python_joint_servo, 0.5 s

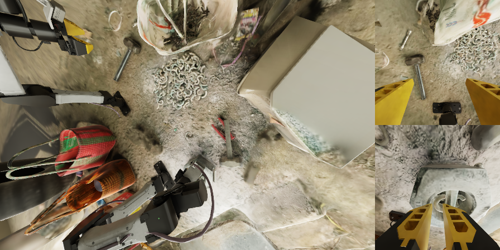R joints -14 83 61 -69 0 -35, 225 -368 94, -2 0 -100, 36 -93 -1, 18. L joints 13 77 100 -84 6 12, 274 356 304, 49 1 -87, -1 -100 -1, 94. Camera 502 -281 573, -30 22 -93, 73 -58 -37
right.servo_j([-0.253, 1.443, 1.060, -1.208, 0.006, -0.615])
right.gripper.move(0.018)
left.servo_j([0.234, 1.340, 1.737, -1.471, 0.110, 0.217])
left.gripper.move(0.094)

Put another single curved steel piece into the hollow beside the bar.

right.servo_j([-0.251, 1.437, 1.067, -1.214, 0.009, -0.613])
right.gripper.move(0.019)
